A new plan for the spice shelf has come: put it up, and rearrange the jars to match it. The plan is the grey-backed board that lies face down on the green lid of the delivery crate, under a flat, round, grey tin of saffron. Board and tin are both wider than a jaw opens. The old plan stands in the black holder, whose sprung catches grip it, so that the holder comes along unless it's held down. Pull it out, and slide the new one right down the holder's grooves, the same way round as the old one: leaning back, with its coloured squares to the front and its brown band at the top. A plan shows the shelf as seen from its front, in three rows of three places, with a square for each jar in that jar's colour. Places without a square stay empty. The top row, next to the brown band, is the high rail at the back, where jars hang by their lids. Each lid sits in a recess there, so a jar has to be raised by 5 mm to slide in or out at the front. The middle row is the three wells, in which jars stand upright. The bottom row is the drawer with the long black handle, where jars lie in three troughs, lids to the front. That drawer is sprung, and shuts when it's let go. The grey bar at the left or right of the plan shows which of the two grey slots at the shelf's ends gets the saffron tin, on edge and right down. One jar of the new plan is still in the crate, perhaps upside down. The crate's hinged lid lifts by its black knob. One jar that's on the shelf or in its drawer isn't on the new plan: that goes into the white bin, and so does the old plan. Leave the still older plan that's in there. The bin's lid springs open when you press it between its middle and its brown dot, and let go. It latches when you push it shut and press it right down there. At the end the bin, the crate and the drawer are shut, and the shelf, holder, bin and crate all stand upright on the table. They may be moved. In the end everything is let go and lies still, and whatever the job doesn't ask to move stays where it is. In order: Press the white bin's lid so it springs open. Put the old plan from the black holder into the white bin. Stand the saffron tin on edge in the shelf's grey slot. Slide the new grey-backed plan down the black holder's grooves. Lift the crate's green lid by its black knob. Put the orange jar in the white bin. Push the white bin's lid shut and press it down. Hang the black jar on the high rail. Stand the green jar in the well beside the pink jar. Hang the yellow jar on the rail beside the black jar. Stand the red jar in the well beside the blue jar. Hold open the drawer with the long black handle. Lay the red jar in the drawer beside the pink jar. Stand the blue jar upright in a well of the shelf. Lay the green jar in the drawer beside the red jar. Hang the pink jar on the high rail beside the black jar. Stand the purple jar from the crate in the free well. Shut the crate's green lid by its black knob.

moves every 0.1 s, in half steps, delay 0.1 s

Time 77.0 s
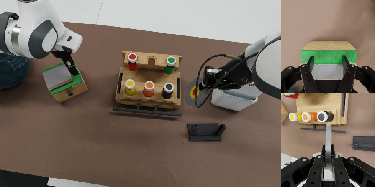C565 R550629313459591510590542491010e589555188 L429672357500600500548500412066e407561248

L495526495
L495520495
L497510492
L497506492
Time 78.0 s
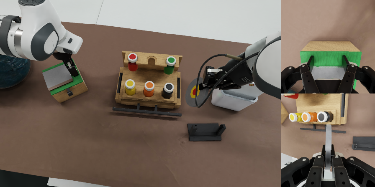C565 R551629313459591511590542490010e589555188 L427675357500600500549500413066e407562249

L455498462
L452498460
L452498458500506498500
L452498458500506498500
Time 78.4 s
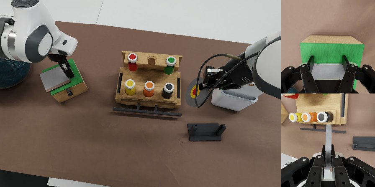C565 R551629313459590511590542490010e589555188 L423675355499600500550500414066e405561247

L463498463500506498500
L474498469500506498500
L484498474500506498500
L489498479500506498500
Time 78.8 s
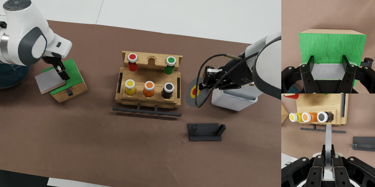C565 R551629313459590511590542491010e589555188 L419675353499600500550500414066e404560245

L492472483
L496444484501504496500
L485422480510474481500
L477408475520446465500
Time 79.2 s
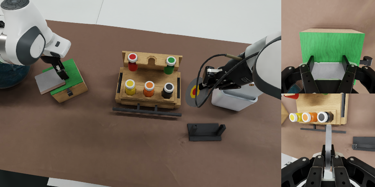C565 R551629313459590511590542491010e589555188 L419672353500600501551501414066e403559242

L457422463524420449500
L443444451526406438500
L436468442519402429500
L433482436512402422500
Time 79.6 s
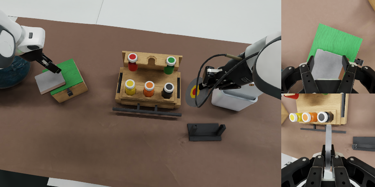C565 R551629313459590511590542491010e589555188 L412662352521596517578493438066e399556230

L434488440505406415500
L434488446503410413500
L438494456500416409500
L442498461498420407500
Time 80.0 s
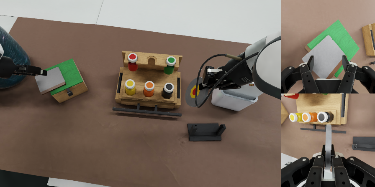C565 R551629313459590511590542491010e589555188 L401662345547581536588456483066e394555219

L457512467493428402500
L465522476491436398500
L472528488492448408500
L470536500492456420500
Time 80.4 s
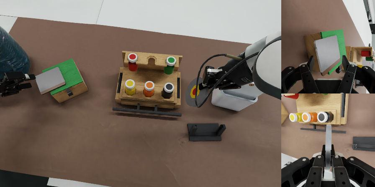C565 R551629313459590511590542491010e589555188 L394665338564554554555418516066e389555218

L478526513495472450500
L484516518499484474500
L491500523505492489500
L491484525507496495500
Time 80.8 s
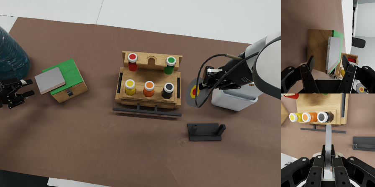C565 R551629313459590511590542491010e589555188 L392671336568541561530409528066e389556227

L491480525510496497500
L491480523508496497500
L492488517508498497500
L493494511
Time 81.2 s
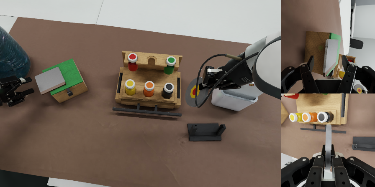C565 R551629313459590511590542491010e589555188 L391669338568539562528408527066e389556228

L495502505
L498506502
L500504500
hold
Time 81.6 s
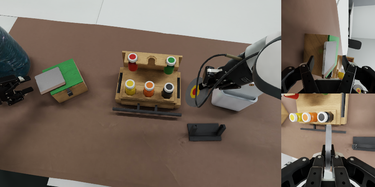C565 R551629313459590511590542491010e589555188 L390669339568537563527407525066e389556229

hold
hold
hold
L502498500500500500472
L502498500500500500472
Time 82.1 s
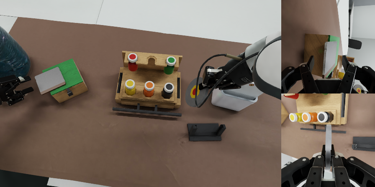C565 R551629313459590511590542491010e589555188 L390669339568537563527407525066e389557229

L502498500500500500474
L500498500500500500489
hold
hold
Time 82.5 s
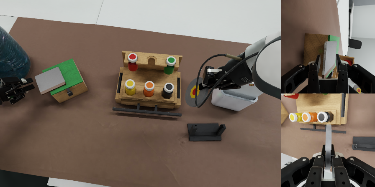C565 R551629313459590511590542490010e589555188 L391669339568537563527407525038e389557229

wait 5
L511502507
L522506515
L531512524
L534520530
L535530534
L535536536497500504500
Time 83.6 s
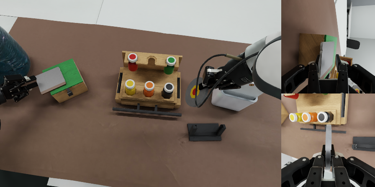C565 R551629314459590511590542490010e589555188 L395668342569535564525406524038e390557231

L526534529497500506500
L515528520497500506500
L506522511497500504500
L499516508
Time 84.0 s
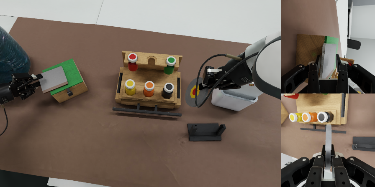C565 R551629314459590511590542490010e589555188 L398671345569536563526407525038e391557235

L499514506
L499512506
L501512506
L501510504
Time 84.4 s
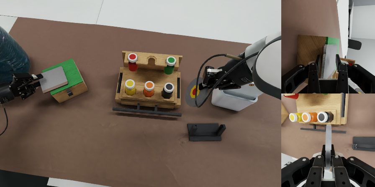C565 R551629314459590511590542490010e589555188 L398672345568537563527407525038e391557235

L500506502
hold
hold
hold
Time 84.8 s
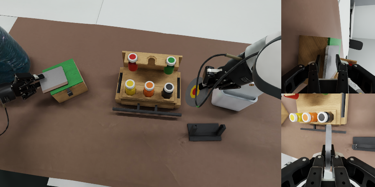C565 R551629314459590511590542491010e589555188 L399673346568538563527407526038e392558237

hold
hold
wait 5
L502480498500500500462
L502464498500500500462
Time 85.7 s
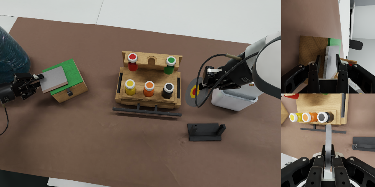C565 R551629314459590511590542491010e589555188 L398673346568538563527407526038e391558236

L499444496500500500464
L499426492500500500479
L489406477496502499489
L479398462494502501491
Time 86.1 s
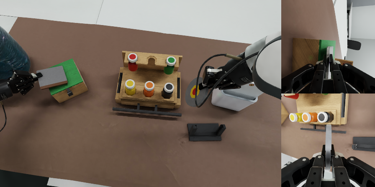C565 R551629314459590511590542491010e589555188 L398666347568536564527407523009e391557231

L507396447471504496493
L540394436450506488494
L584404431427510483494
L612416433415510483494
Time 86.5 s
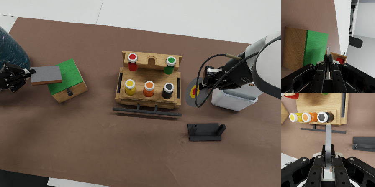C565 R551629314459590511590542491010e589555188 L401653342572543554526411537007e389556217

L623430436405510486494
L625438437400510489494
L621446440395510498494
L618448444394508504494
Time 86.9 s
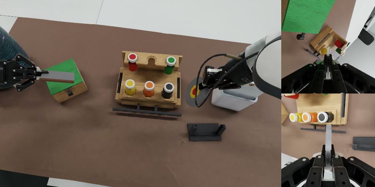C565 R550629314459590511590542491010e589555188 L421641333580555525522435572007e391556210

L614454449393506514494
L615460455394508520494
L616464459395508530494
L614466463394508536494
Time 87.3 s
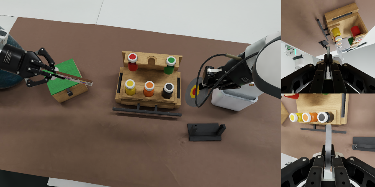C565 R550629314459590511590542491010e589555188 L442631323579560491526480594007e394555215

L612466465397508546494
L610464465400510551494
L609464468405512559494
L607462470407512563494
